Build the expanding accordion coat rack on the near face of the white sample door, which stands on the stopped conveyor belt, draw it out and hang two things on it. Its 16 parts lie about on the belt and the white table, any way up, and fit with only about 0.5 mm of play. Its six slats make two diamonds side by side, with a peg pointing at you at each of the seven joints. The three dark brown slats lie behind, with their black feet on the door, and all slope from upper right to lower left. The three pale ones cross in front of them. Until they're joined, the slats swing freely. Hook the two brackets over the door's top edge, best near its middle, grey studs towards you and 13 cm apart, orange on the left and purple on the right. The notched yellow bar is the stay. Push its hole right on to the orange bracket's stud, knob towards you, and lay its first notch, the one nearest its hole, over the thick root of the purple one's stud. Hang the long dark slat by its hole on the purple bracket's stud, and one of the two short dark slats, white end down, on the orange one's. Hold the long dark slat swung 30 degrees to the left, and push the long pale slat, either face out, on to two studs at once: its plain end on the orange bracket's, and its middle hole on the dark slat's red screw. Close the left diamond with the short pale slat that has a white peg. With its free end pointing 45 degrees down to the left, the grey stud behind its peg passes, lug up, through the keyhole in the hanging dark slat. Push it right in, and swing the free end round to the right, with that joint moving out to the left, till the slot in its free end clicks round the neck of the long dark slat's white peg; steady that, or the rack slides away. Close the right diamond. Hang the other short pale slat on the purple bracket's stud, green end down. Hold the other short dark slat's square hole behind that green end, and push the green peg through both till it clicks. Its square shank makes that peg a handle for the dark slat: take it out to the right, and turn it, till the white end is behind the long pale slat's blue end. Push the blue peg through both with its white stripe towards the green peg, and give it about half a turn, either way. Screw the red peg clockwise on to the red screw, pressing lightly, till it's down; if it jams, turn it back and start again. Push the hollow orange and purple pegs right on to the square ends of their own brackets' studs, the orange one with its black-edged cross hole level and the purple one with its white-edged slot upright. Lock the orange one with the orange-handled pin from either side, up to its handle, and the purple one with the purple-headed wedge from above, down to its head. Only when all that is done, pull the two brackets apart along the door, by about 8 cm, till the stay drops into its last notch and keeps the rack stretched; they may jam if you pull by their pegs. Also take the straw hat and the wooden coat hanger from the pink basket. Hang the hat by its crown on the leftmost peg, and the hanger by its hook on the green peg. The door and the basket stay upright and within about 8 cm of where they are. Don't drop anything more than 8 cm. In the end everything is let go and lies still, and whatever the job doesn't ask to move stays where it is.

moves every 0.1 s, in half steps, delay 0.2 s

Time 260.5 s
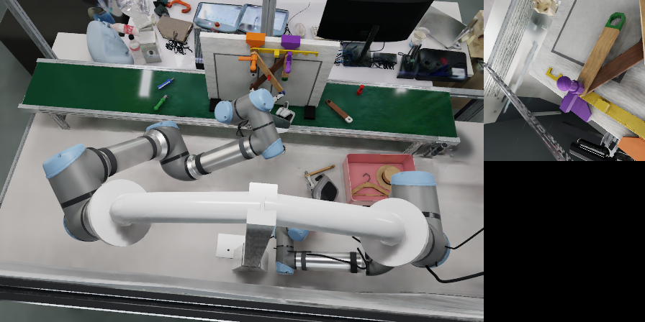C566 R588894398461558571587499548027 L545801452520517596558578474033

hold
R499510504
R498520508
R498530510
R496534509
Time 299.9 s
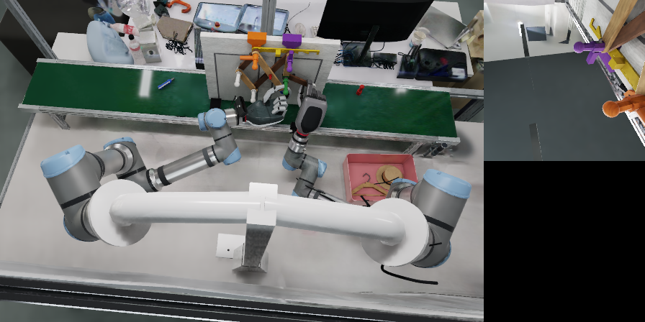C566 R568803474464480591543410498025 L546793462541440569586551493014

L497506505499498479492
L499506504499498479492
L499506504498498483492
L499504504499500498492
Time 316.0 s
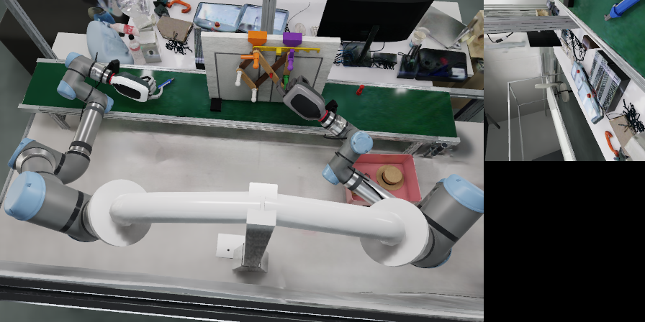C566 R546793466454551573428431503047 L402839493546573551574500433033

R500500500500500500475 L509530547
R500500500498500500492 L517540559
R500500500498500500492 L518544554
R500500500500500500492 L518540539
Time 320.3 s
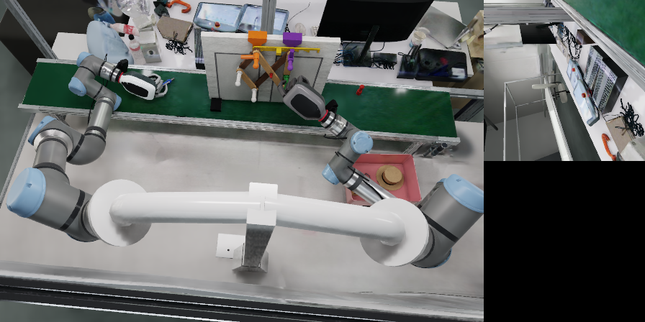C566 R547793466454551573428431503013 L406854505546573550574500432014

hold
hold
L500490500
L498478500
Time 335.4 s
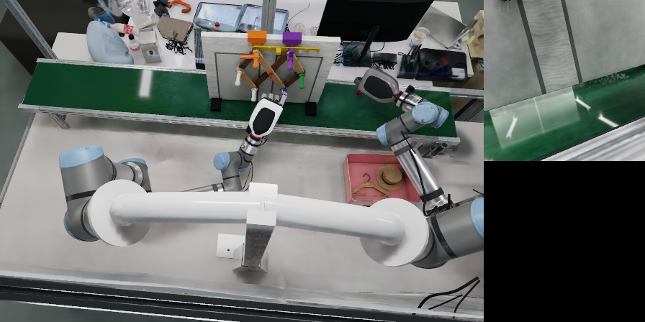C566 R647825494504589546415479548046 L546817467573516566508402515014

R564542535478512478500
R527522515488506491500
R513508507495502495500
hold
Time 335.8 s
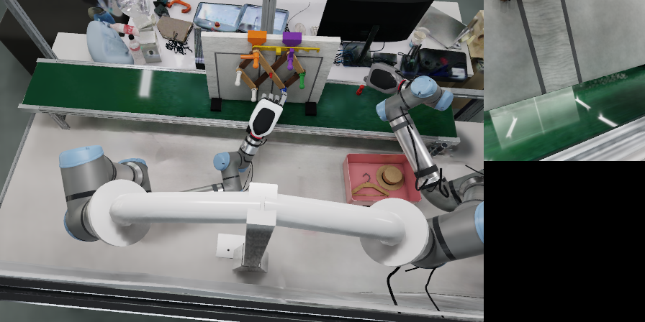C566 R660833501521593531418499557046 L547817466573516566508402515014

hold
hold
hold
R484504498 L500502500500500500540
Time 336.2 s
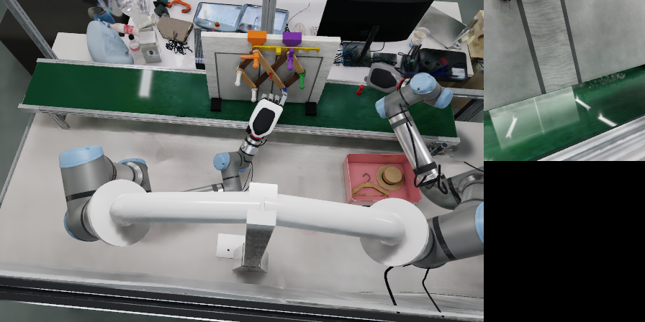C566 R660833501521593532417500556046 L547817466573516566508402515014

R468506495 L500502500500500500540
R435512487 L500502500500500502529
R413514484 L500500502501498504510
R417526485 L502498500506494528506
R435532489 L504496501510490552505
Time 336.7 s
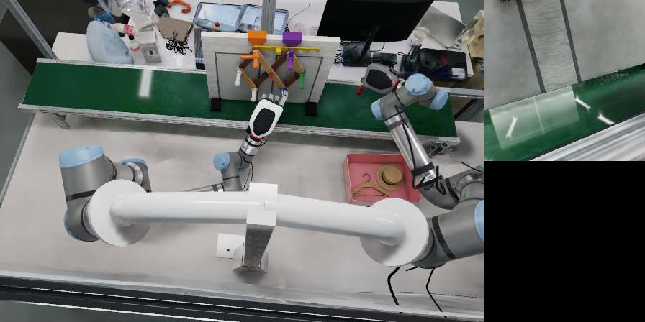C566 R652835499521593531417500556046 L547818466573518566510402516041

R468546497 L500494500517486578505
R488556499 L497498503518486589505
R501552502 L496496501523486596505
R500540500 L497496503525490596505
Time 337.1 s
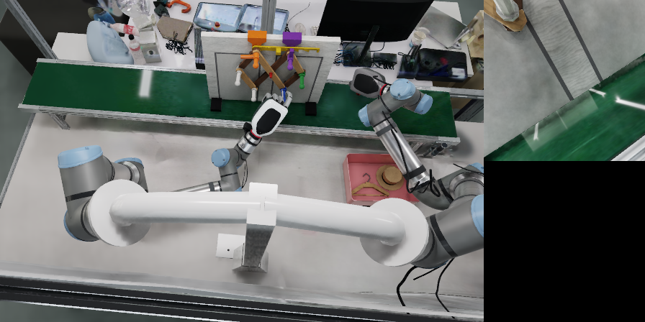C566 R644841498521592532417499556046 L547818466556538573547412509041

R500520500 L500492502527494595505
R500512498 L500492502527496595505
R500506498 L500492500527500595505
R500504498 L500490500525502594505
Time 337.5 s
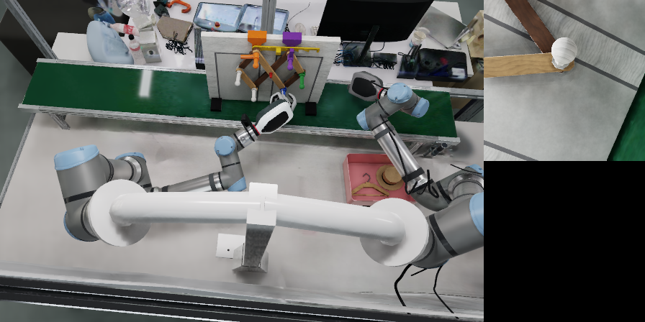C566 R644846499521592532417499556046 L547819466524551582589455502041

L498490501519504576505
L498492501515504557505
L498494501508502529505
L500494502504502511505
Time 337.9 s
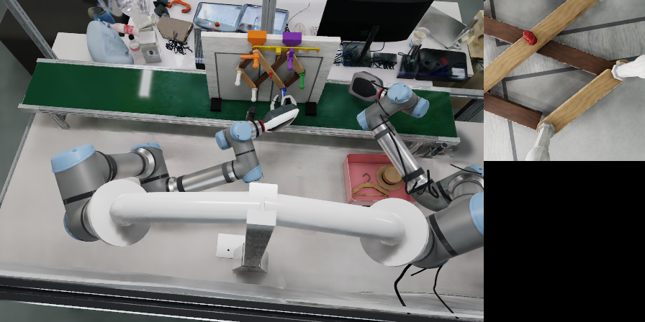C566 R644846499521592532417500556046 L547818465501546589600503497042

L499496504500500500505
L499496504500500500505
L497496503500498500505
L497496503500498500505
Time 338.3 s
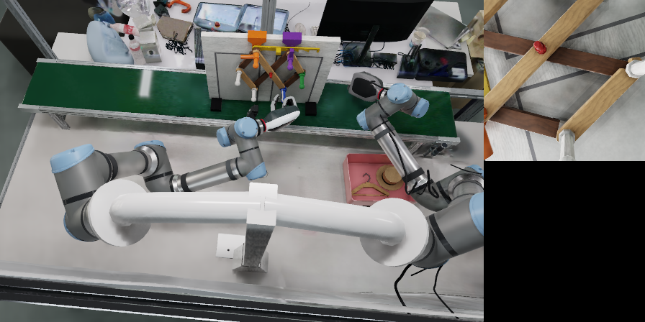C566 R644846498521593532417500556046 L547818465500545589600508496042

L497496503500500498505
L500498500500500500505
L500498500500500500505
L498500500500500500505
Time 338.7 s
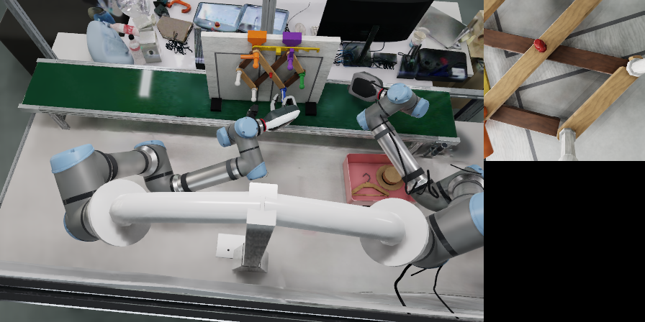C566 R644846498521593532417500556046 L547818466500545589600508496042

L500502498500500500505
L500502498500500500505
L500502500500500500505
L502500499500500500505
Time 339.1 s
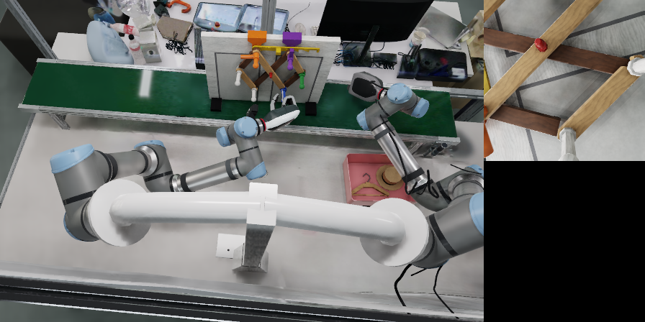C566 R644846498521593532417500556046 L546818466499545589600508497042

L502500499500500500505
L498502500500500500505
L500500500500500500505
L500500500500500500505
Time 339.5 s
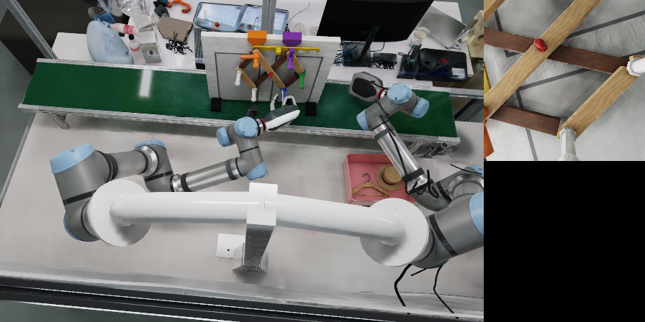C566 R644846498521593532417500556046 L547818466499545589600508497042

L500500500500500500505
L500500500500500500505
L502500500500500500505
L500502500500500500505
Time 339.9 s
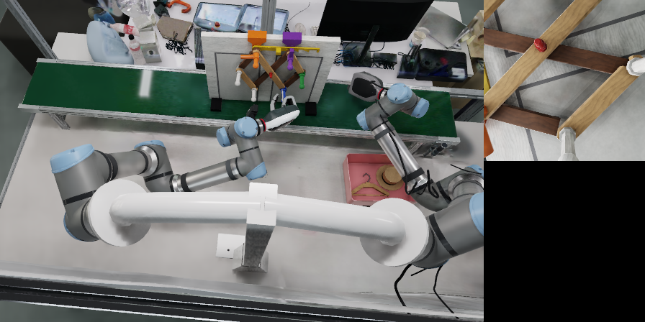C566 R644846498521593532417500556046 L547817465499545589600508497042

L500500500500500500505
L500498500500500500505
L498500500500500500505
L500498500500500500505
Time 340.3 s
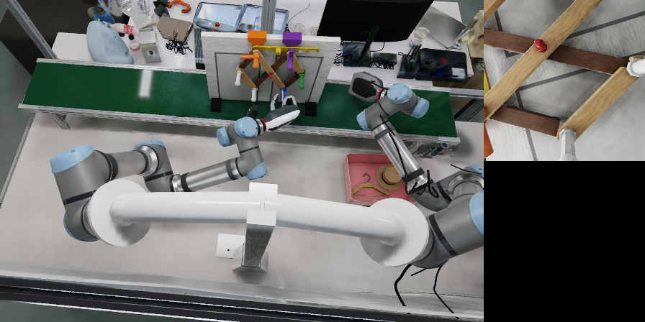C566 R644846498521593532417500556046 L547818466499545589600508497042

L500498500500500500505
L500500500500500500505
L500500500500500500505
L502500500500500500505
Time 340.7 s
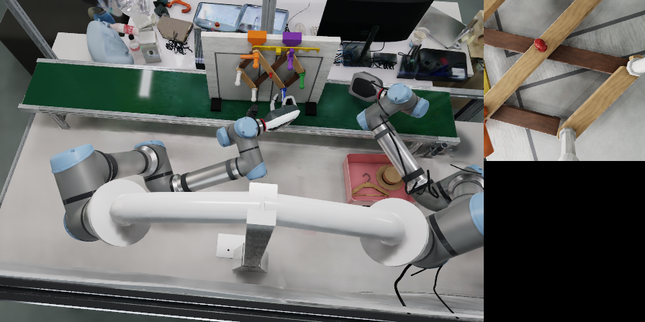C566 R644846498521593532417500556046 L546818465499545589600508497042

L500500500500500500505
L500500500500500500505
L500500500500500500505
L500500500500500500505
R500500500500500500460 L498500501500500500460
R500500500500500500460 L498498501500500500460
R500500500500500502477 L498498501500500500482
R500500500500500500492 L497498503500500500492
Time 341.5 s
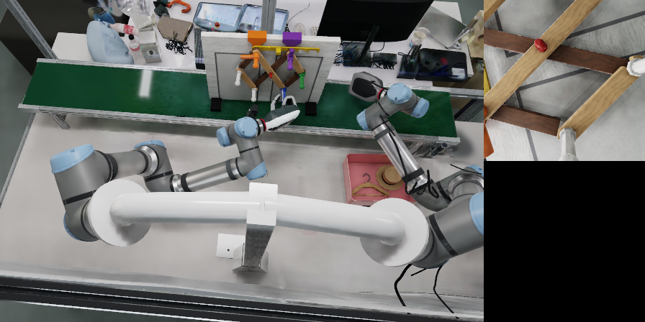C566 R644846498521593532417500556014 L547818465499545589600508497013

R500500500500500500492 L497498503500500500492
R502500500500500500492 L497498503500500500492
hold
hold
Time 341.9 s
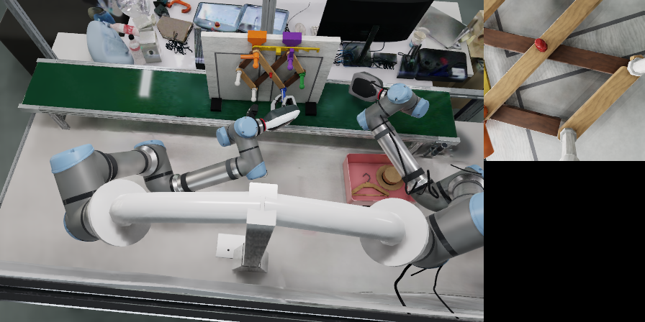C566 R644846498521593532417500556014 L547817466499545589600508497013

hold
R502492500 L500500502498500489492
R502486500 L500502502499500477492
R500472500 L500500502498500454492
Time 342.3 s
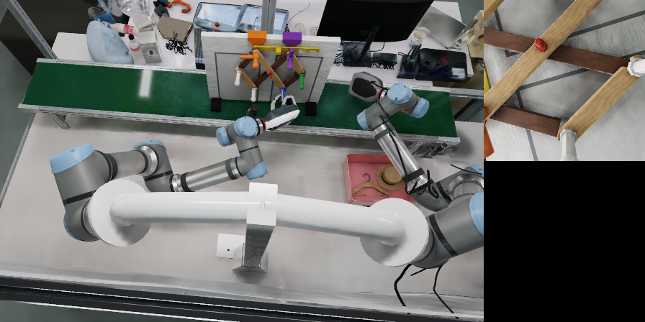C566 R644846498520593531417499556014 L547817466500545589600507496013

R496458501 L500500500500500440492
R495450503 L500500500498500430492
R495450503 L500500498498500430492
R495460503 L500502498496500429492
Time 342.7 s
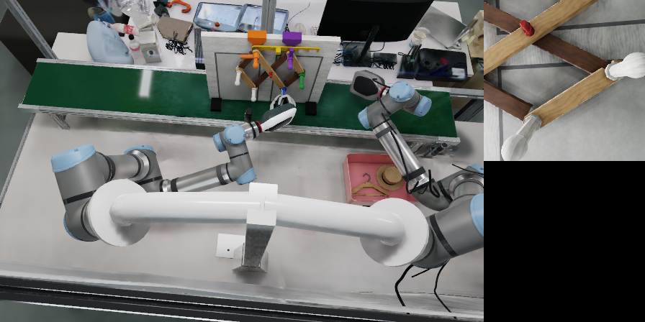C566 R645841498521593531417500556014 L547817466515543589596474496013

R496468501 L500502498496500431492
R497482503 L500506498496500431492
R495488503 L500506498496500431492
R495494503 L500506498496500429492
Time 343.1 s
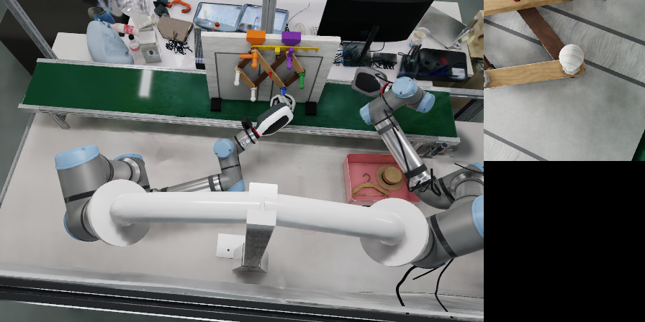C566 R645836498521593531417500556014 L547816466533534588576435497013

R497496503 L500506498496500429492
R497496503 L500504498498500430492
R497496503 L503504497498500430492
R498496501 L503504497498500432492
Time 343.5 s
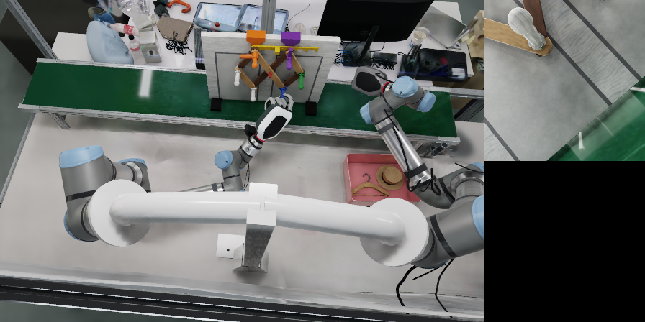C566 R644836498521593531417499556014 L546817466545518587540409498013

R498496501 L505504497496500431492
L503502497496500446492
L503502497497500458492
L503504497498500481492
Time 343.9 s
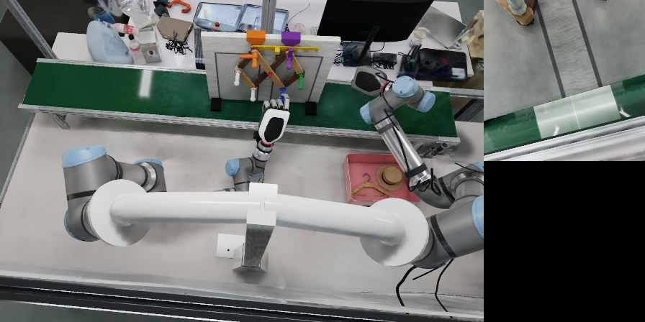C566 R644835498520593531417499556014 L546817466549499587499400500013

L505502495498500491492
L505502495
L503504497
L503504497
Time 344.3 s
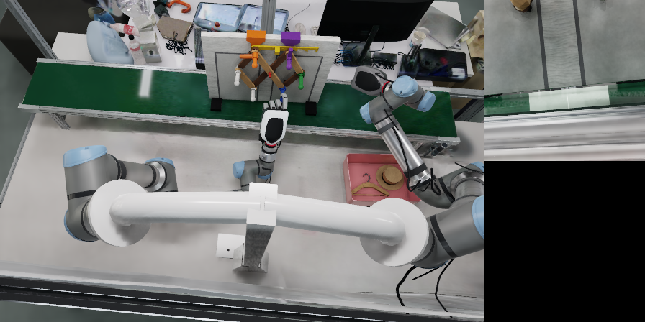C566 R644835498520593531417499556014 L546817466548496588490400501013

L503504497
L503504497
L503504497
L502504499
L502504499
L502504499
L502502499
L502502499
L502502499
L502502499
L502502499
R483490486504500493492 L502502499500500500540
R468480472509498486492 L502502499500500500540
R437462434517494469492 L502502499500500500536
R425456407522492458492 L502498499500500500517
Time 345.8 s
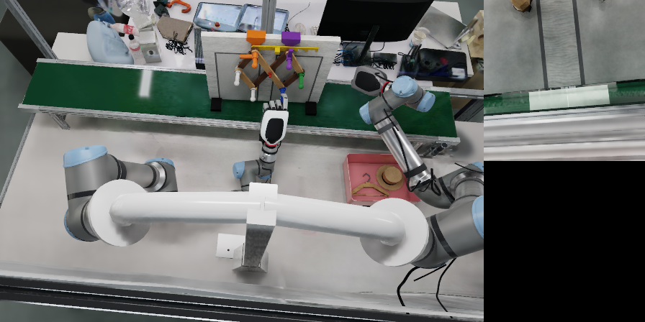C566 R642833496524591534417501556014 L546818466548496588491400501037

R420452378524486442492 L502498500500500500510
R424456375521482435492 L500498500500500500506
R412460385516472424492 L500498498500500500506
R394460399512468421492 L499500496500500500506
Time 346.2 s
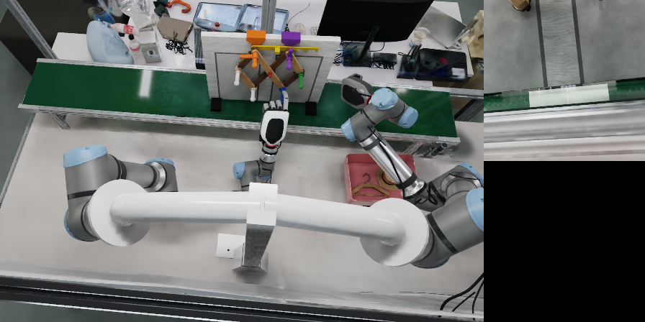C566 R629824478548574548417520551014 L546818466548496588491400501048

R371464429506462421492 L498502481500500500505
R359468446501460426492 L498502467500500500505
R347470468495458433492 L492498437500502498505
R345472470492456437492 L489496417500504498505
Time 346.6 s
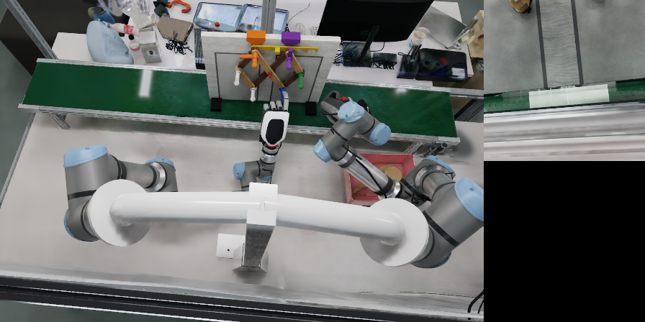C566 R608817463564543564426557536014 L546817463548496587490400501049

R347468468490452438492 L461468419501512488505
R351464463488448436492 L435440434503518480505
R360460457487440433492 L404408469501524467505
R369460453485436433492 L393398493500524465505
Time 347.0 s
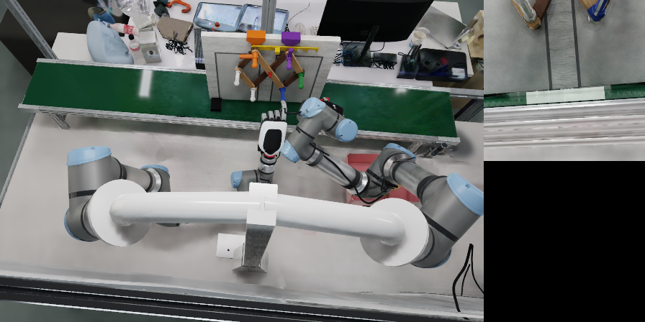C566 R581811457556522580448584513014 L541811450553492584483401501049

R381460454485430431492 L385386516497526462505
R387462457487430433492 L384382520495528462505
R386458469491428432492 L390380515493530461505
R382454477491430432492 L391378511493528459505
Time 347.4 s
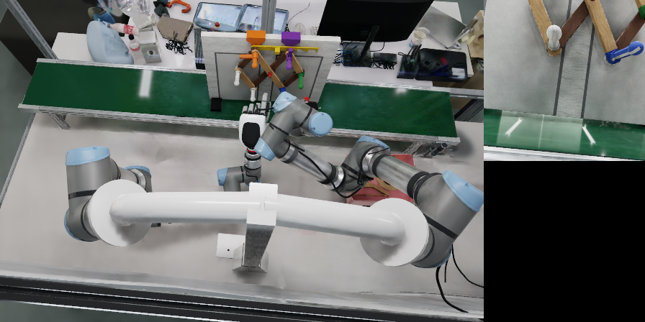C566 R559803450526512596488599491014 L522792449563480575462408507049

R380446488492430430492 L393378510493526461505
R378440494492432430492 L393376510495526462505
R399446511494444439492 L391376509495528462505
R420456524496454448492 L391376509495528460505
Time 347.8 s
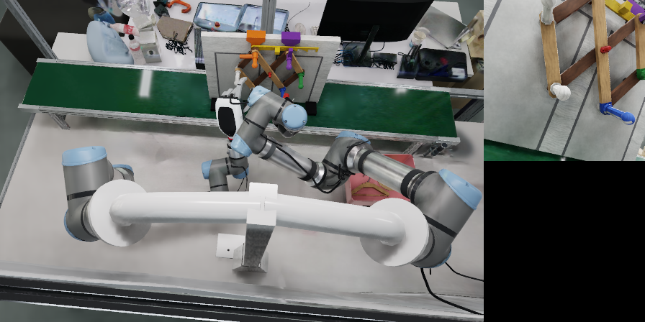C566 R538794447488514598535593491014 L503770451568467565443420519049

R462476549497476469492 L391378511493528459505
R482488561497488485492 L392378512495528460505
R500498560 L414404509497522469505
R500500543 L435426505501514478505
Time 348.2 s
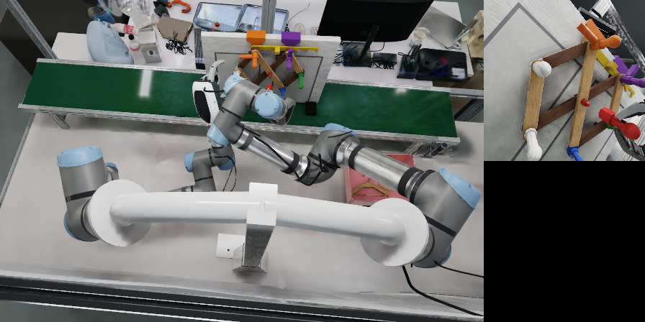C566 R529788455473521594557582498014 L484747452569451554429438533049

R499500520 L469466503500506490505
R500500508 L483484502501502496505
L498500501500500500505
L498500501500500500505
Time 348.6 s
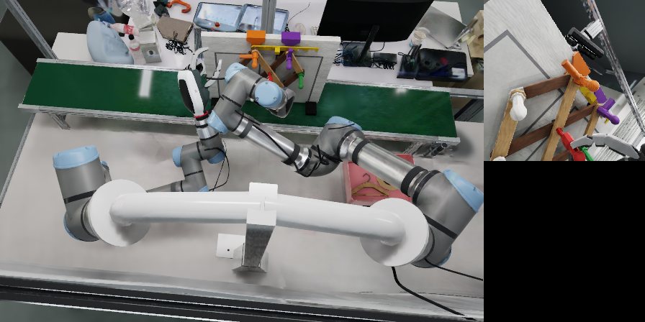C566 R529788460473521594557582498014 L476738453567444550426445538049

L498498500500500500505
L498500501500500500505
R498504501 L498498501500500500505
R499504504499500498492 L498500501500500500505
R499504506 L500500500500500500505
R499502506497500497492 L500500500500500500505
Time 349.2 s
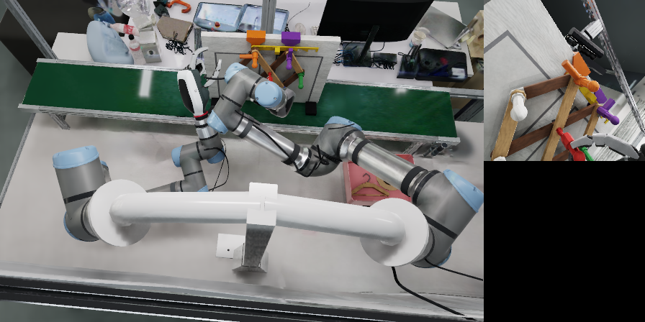C566 R529788460473522594557582498014 L476738453567444550426445538049

R499500506 L500500500500500500505
L500500500500500500505
L500500500500500500505
L500500500500500500505
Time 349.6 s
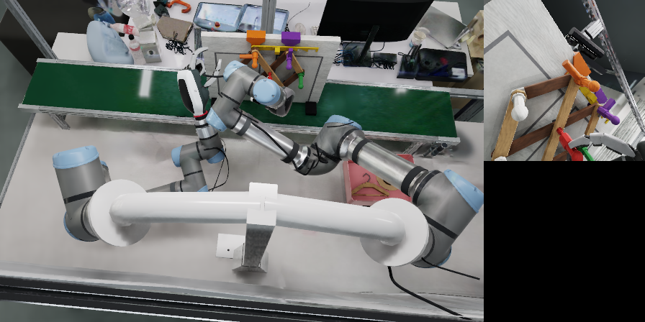C566 R529789461473523593558581496014 L476738453567444550426445538049

L500500500500500500505
R501498502 L500500500500500500505
R501498504 L500500500500500500505
R502498511 L500500500500500500505
R501498515498498500492 L500500500500500500505
R500498516 L500500500500500500505
R501498515 L500500500500500500505
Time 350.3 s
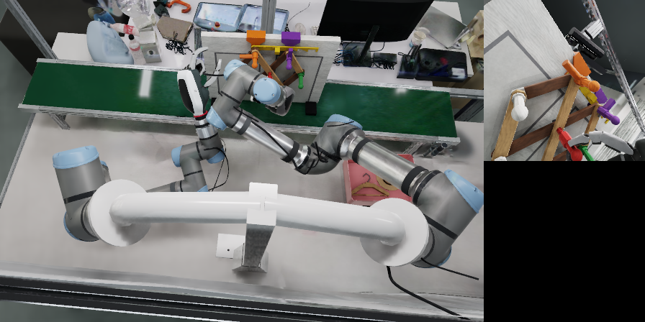C566 R529788463473523593558581496014 L476738453567444550426445538049

R500500510 L500500500500500500505
R500500508 L500500500500500500505
R500500508 L500500500500500500505
R503498507 L500500500500500500505
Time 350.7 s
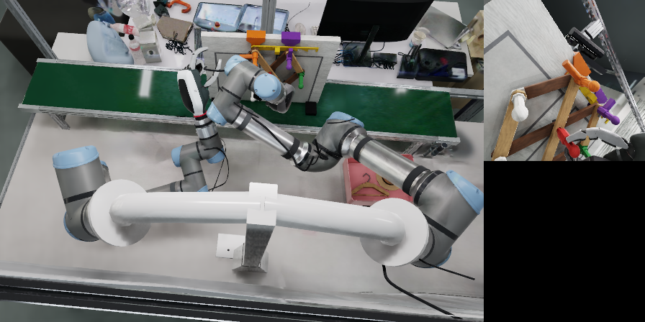C566 R529788464472525593558581496014 L476738453567444550426445538049

R503498505 L500500500500500500505
R503498503 L500500500500500500505
R503498503 L500500500500500500505
R503498503 L500500500500500500505
R503500503 L500500500500500500505
R503500503 L500500500500500500505
R503500503 L500500500500500500505
R503500503 L500500500500500500505
R503500503 L500500500500500500505
R503500503 L500500500500500500505
R503500503 L500500500500500500505
R503500503502502511492 L500500500500500500505
R503502505503502523492 L500500500500500500505
R503502505502502546492 L500500500500500500505
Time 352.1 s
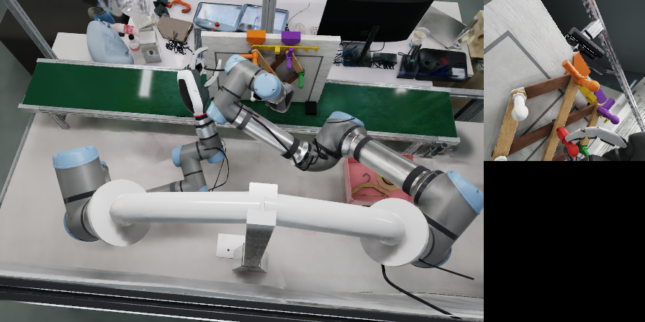C566 R529788465472524593557582496014 L476738453567444550426445538049

R503502505502500560492 L500500500500500500505
R505502503502500570492 L500500500500500500505
R505502503504500573492 L500500500500500500505
R505504503502500572492 L500500500500500500505
